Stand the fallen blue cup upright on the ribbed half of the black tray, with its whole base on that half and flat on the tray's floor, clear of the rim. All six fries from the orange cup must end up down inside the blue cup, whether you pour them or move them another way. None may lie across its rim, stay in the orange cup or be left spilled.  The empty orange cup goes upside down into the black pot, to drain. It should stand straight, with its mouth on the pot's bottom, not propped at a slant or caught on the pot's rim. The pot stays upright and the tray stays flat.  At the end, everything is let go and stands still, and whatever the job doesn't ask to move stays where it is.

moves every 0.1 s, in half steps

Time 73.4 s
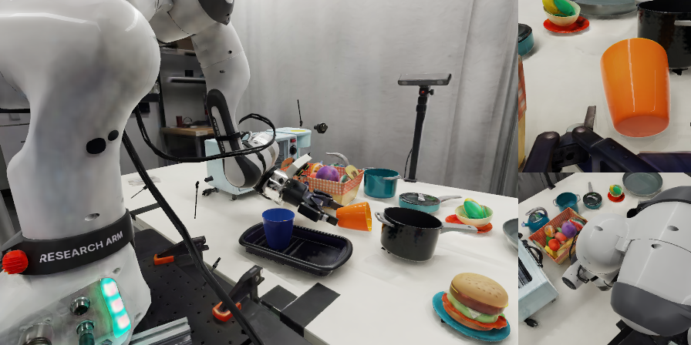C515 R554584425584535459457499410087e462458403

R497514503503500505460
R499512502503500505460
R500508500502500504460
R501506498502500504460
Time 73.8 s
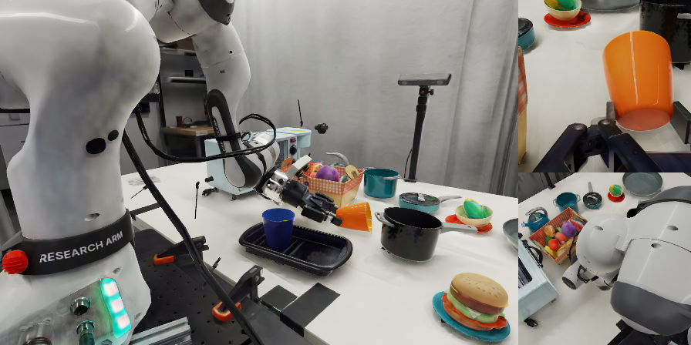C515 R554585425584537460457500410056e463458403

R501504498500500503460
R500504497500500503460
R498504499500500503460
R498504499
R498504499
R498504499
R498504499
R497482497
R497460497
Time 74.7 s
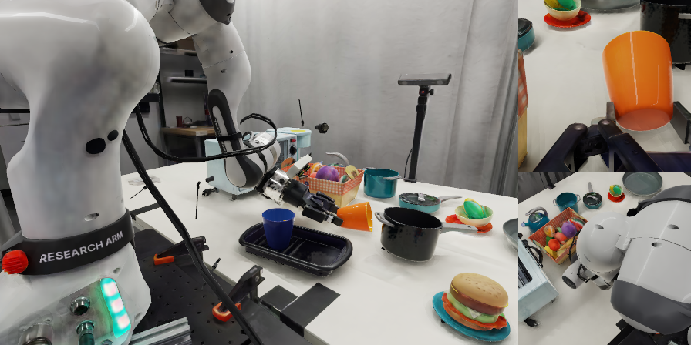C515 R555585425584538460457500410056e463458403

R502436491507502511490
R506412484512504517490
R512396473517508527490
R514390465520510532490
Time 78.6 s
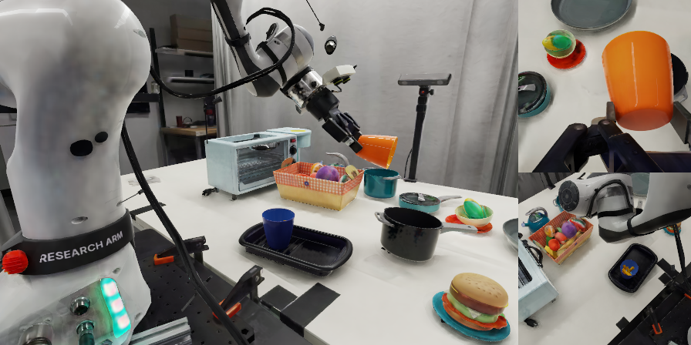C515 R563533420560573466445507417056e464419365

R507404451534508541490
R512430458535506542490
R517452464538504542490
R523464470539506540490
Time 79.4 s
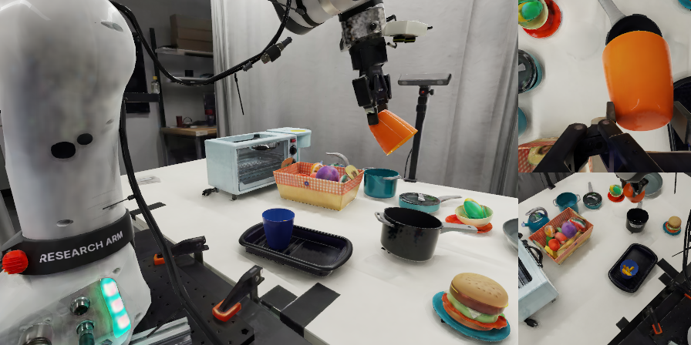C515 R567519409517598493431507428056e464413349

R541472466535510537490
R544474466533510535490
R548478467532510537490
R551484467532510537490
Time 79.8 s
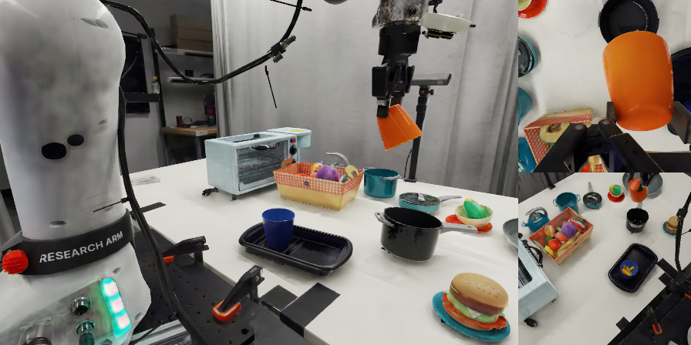C515 R569516405499600509426505433056e467414348

R554492467532512537490
R556502464532512537490
R556520461532512537490
R556534461532512537490
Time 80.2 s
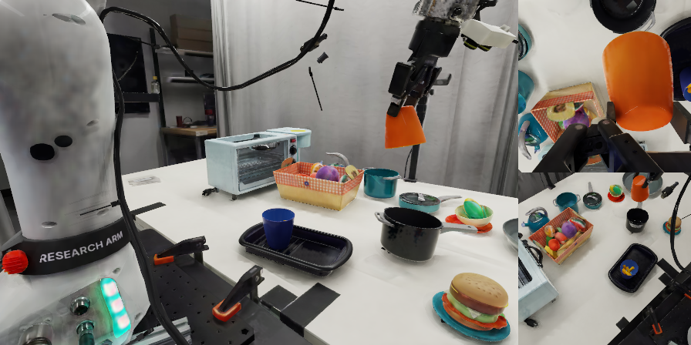C515 R573516401477592530421500439056e478419350

R554560464526510532490
R550580469521508525490
R543592473515506520490
R535596480511504515490
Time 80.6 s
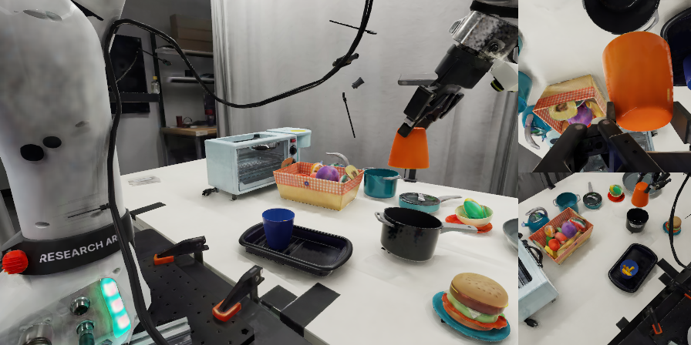C515 R577527397465584542419495442056e490427351

R531592484508502509490
R527582486505502507490
R526568485
R524546484
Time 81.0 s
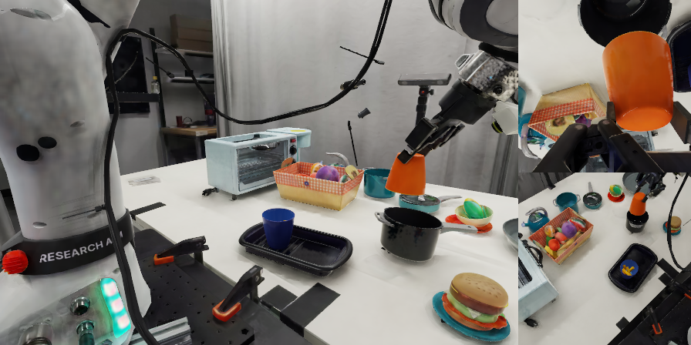C515 R578539397461581544419492442056e496433352

R525536482501502498490
R527530483503504497490
R527530483
R527530481
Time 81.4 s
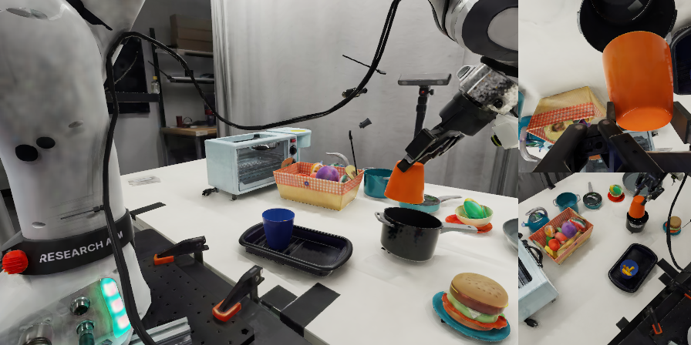C515 R578543397459579545419491442056e499436353

R527530481501504496490
R527528481
R528528482
R528528482501504496490
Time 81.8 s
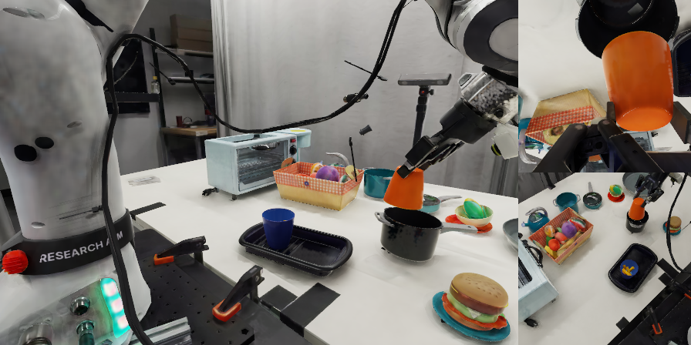C515 R578547397458578546419491442056e501437353

R527524483499504494490
R527518483499504494490
R527514483498504493490
R527510483498504493490
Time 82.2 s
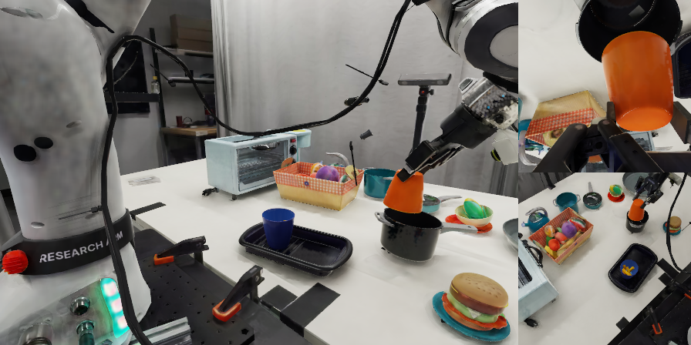C515 R578548397458578547419491442056e502439353

R525508482498504493490
R525508482498504493490
R521508484498504496490
R513506487
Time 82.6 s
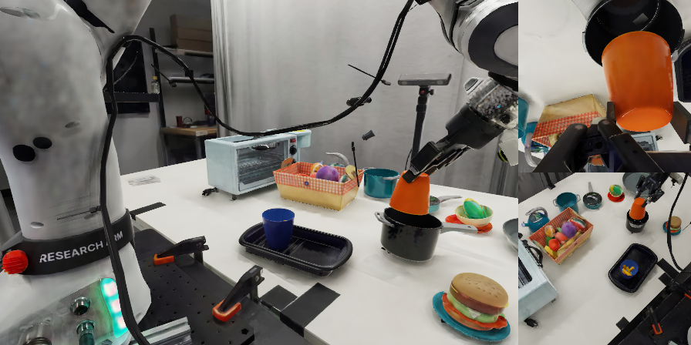C515 R580549395460579547418492444056e502439352

R508504494
R501504498
hold
hold
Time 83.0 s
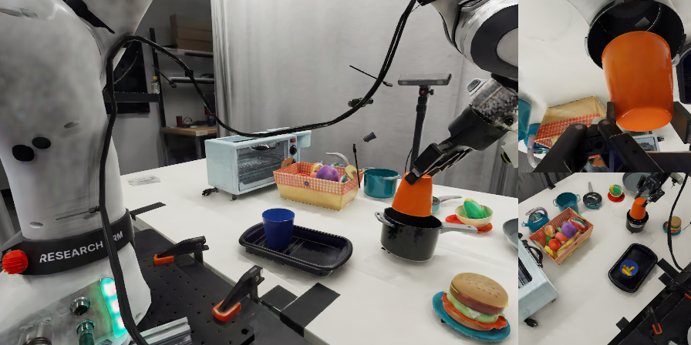C515 R581549395461579547418493444056e503439352

hold
hold
hold
hold
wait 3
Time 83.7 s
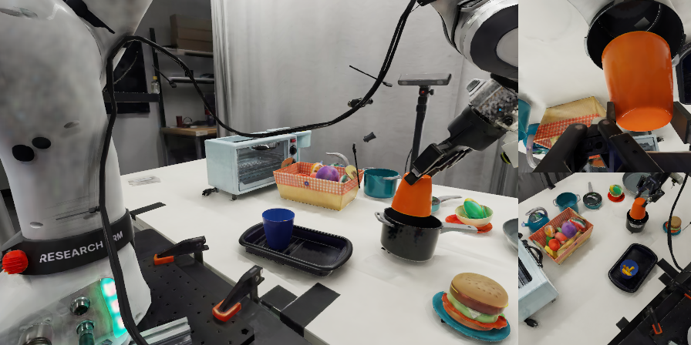C515 R581549395461579547418493444056e503439352

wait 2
R500522497
R501548496501500498490
R498572496
R494584498
R492566501
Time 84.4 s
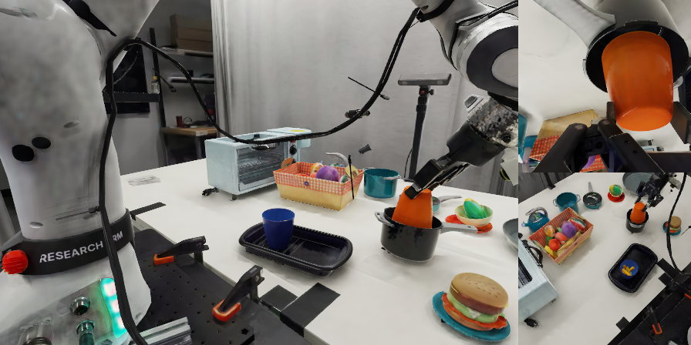C515 R581557394461580545418492443056e504442353

R492556504
R495542506
R496536507
R496530507506502499490
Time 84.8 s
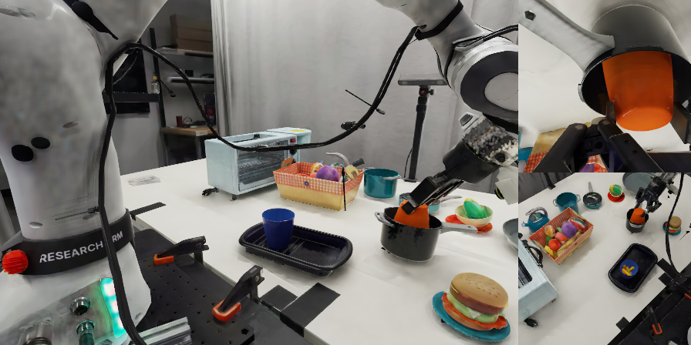C515 R580565393460580544419491442056e507445353

R496528507506502499490
R498524509506502499490
R498522509506504499490
R499520507507504501490
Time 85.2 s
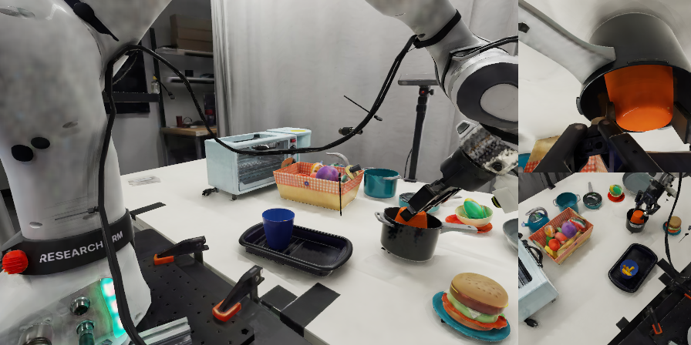C515 R580569393460581544419491442056e508447354

R499520507507504501490
R499520507507504501490
R501514508507504501490
R502508510508504499490
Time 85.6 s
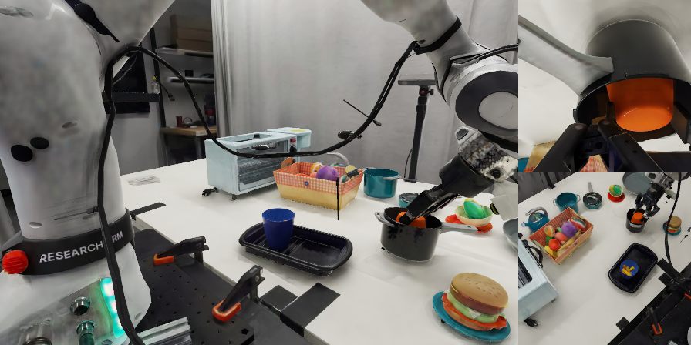C515 R579572393460580544419491442056e509448354

R502502510508504499490
R504500511507504498490
R502500510506504499490
R502498510506504499490
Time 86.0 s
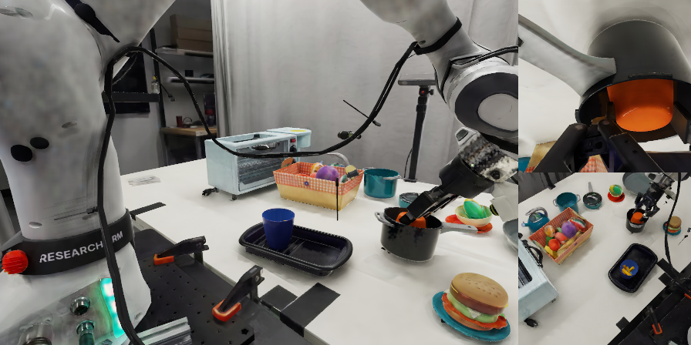C515 R580572393460580545419492443056e509449354

R499500507506502499490
hold
hold
hold
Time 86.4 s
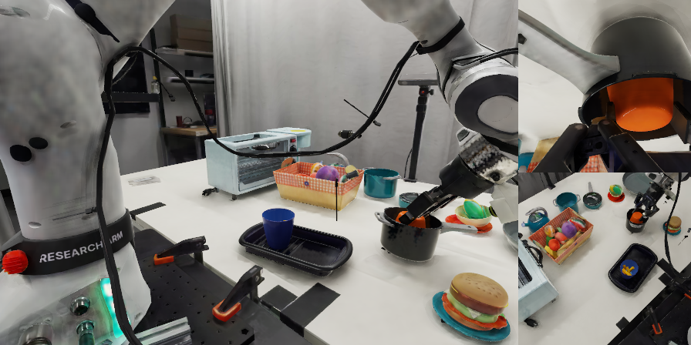C515 R580572394461579547418493443056e509449353

hold
hold
hold
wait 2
R500498500500500500514
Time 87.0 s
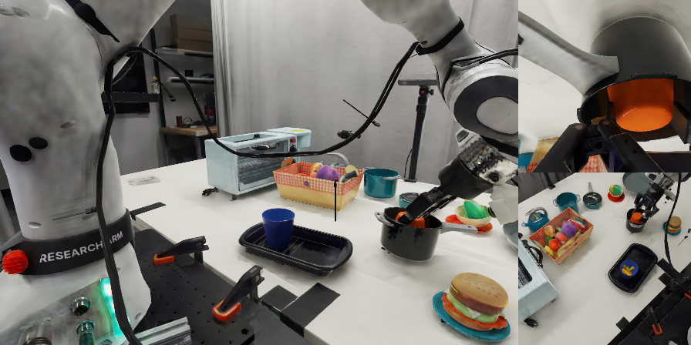C515 R580572394461579547418493443056e509449353

R500498500500500500508
R500498500500500500508
hold
hold
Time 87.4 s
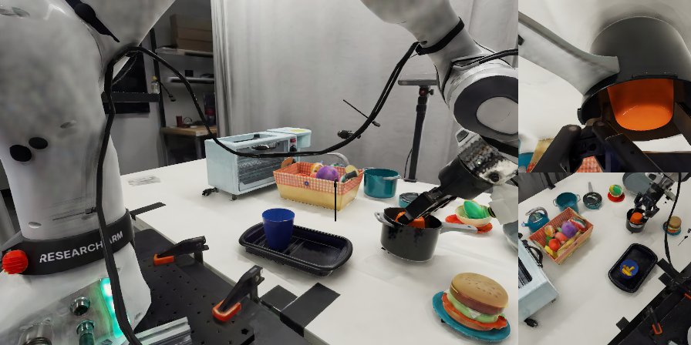C515 R580572394461579547418493443063e509448353

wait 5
R503474500
R504450501
R507426498498500499500
R506410492494500498500
R509392479486500491517
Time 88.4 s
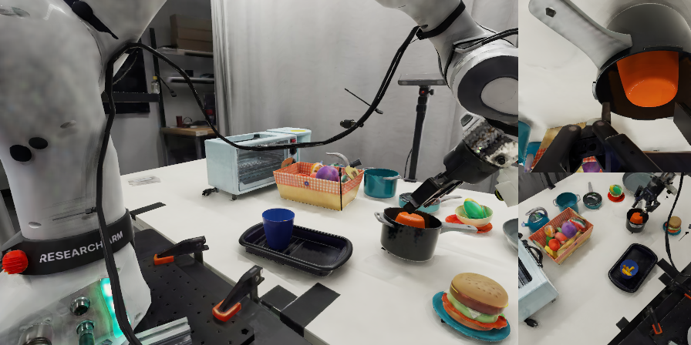C515 R583564395465581547418497443065e506444352

R511382465477500484517
R511388459474500481522
R508400460472502477512
R499438470479502485508
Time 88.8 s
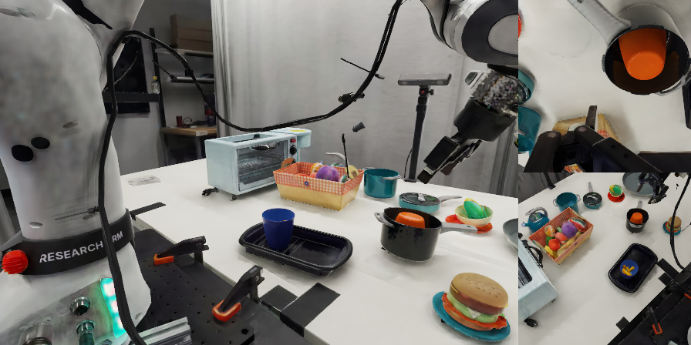C515 R587548392472587541418501442086e500436351

R490472478484502494500
R488498483487502500500
R491512482489504501500
R496514483489504501500
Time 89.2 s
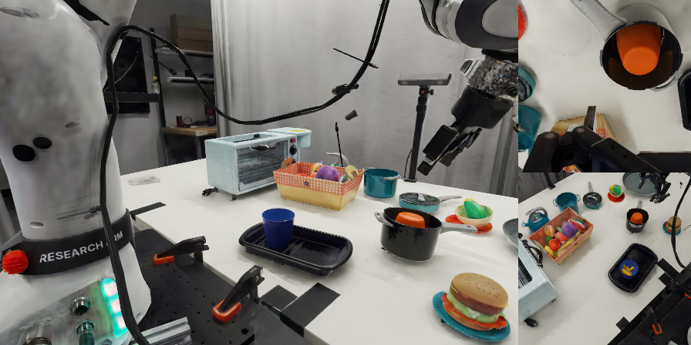C515 R586544391475589539419502442088e496432350

R499510486492504501500
R499504492492502501500
R501500496
hold
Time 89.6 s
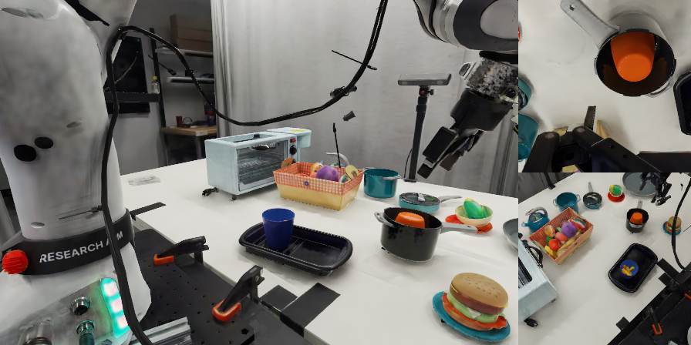C515 R586545389475590535418500443088e496432351

hold
R503496500
R503496500
hold
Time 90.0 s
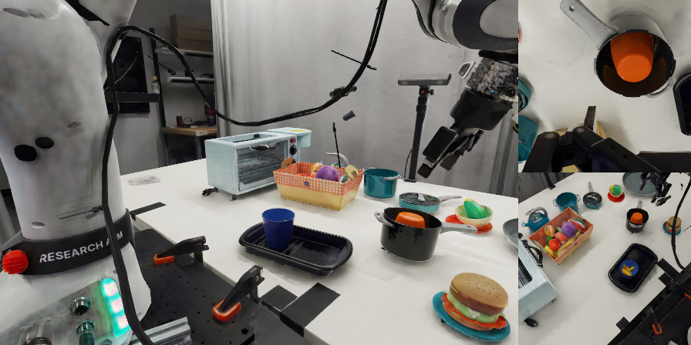C515 R586545389475591535418499443088e495432351

hold
hold
hold
hold
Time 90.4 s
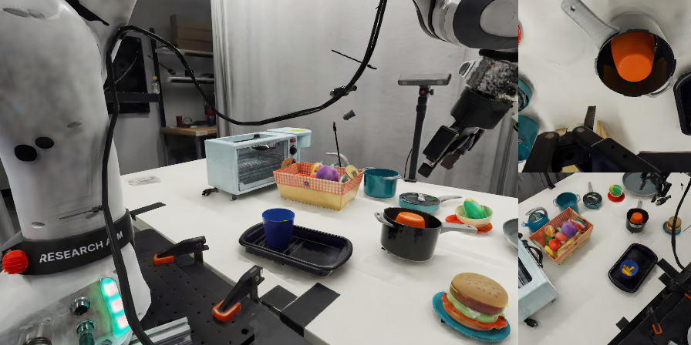C515 R586545389476591535418500443088e495432351

hold
hold
hold
hold
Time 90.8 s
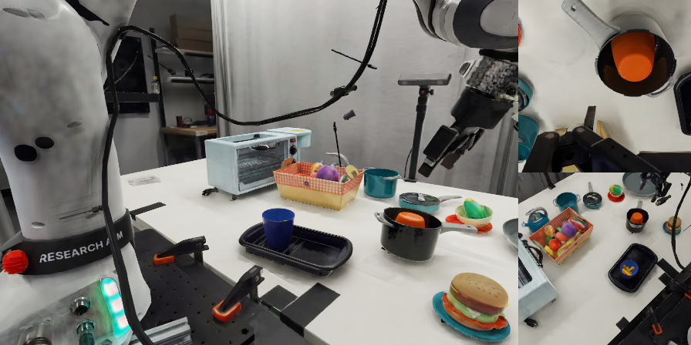C515 R586545389476591535418500443088e495432351

done
